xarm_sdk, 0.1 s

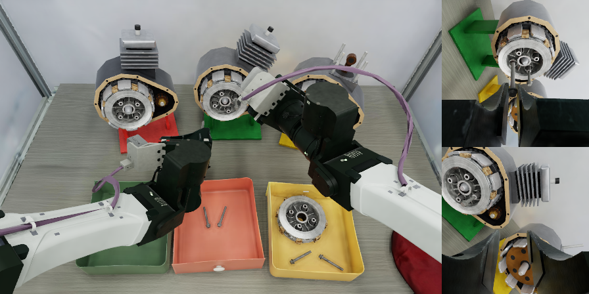R 470 -101 270, 89 42 -14, 39 -59 71, 33. L 431 49 186, 96 11 -24, 26 -12 96, 9. Camera 4 0 709, 60 1 -80, 2 -100 0
right.set_servo_cartesian([470.1, -100.8, 270.2, 101.6, -43.9, 107.2])
right.set_gripper_position(297)
left.set_servo_cartesian([430.7, 49.1, 185.8, 104.3, -8.4, 94.2])
left.set_gripper_position(86)

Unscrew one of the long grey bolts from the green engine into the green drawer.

right.set_servo_cartesian([468.8, -91.3, 246.0, 103.6, -50.9, 95.4])
right.set_gripper_position(292)
left.set_servo_cartesian([408.4, 75.3, 170.0, 108.3, -19.6, 91.5])
left.set_gripper_position(0)
